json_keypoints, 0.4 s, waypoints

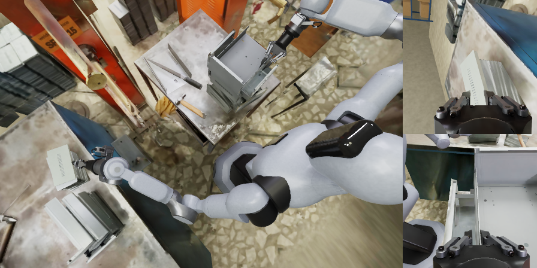R 389 -221 251, -9 71 -70, 99 16 3, 15. L 594 729 154, 62 62 -48, -34 -34 -88, 26. Camera 206 278 1048, 14 -11 -98, -62 -78 0
{"right": {"points": [399.6, -305.8, 335.5, 371.4, -223.8, 250.7, 406.2, -218.2, 251.8]}, "left": {"points": [520.0, 653.9, 211.2, 586.7, 720.8, 133.7, 602.2, 736.3, 174.1]}}

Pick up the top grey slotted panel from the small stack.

{"right": {"points": [397.9, -329.6, 415.4, 383.4, -246.8, 327.8, 419.3, -243.6, 332.5]}, "left": {"points": [553.4, 656.7, 153.6, 629.7, 733.3, 96.3, 639.2, 743.1, 141.4]}}
